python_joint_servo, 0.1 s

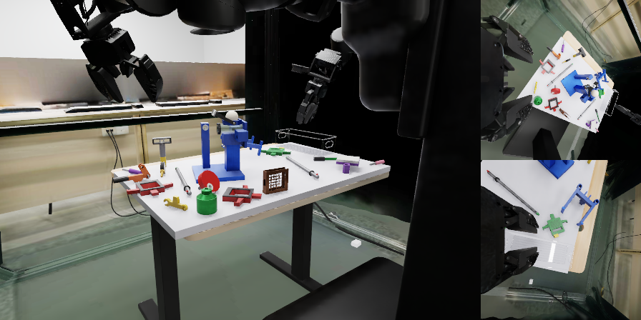R joints 101 -120 -99 -96 -121 59 -37, 481 -241 130, 29 18 -94, 30 -95 -8, 38. L joints 50 61 67 -119 17 39 -87, 298 472 247, 24 -45 -86, -84 -54 4, 82. Camera -407 690 313, 79 -55 -26, -57 -82 0
right.servo_j([1.764, -2.100, -1.735, -1.680, -2.115, 1.036, -0.649])
right.gripper.move(0.038)
left.servo_j([0.880, 1.070, 1.164, -2.080, 0.301, 0.674, -1.522])
left.gripper.move(0.082)

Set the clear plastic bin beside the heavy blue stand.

right.servo_j([1.743, -2.088, -1.685, -1.606, -2.131, 1.027, -0.653])
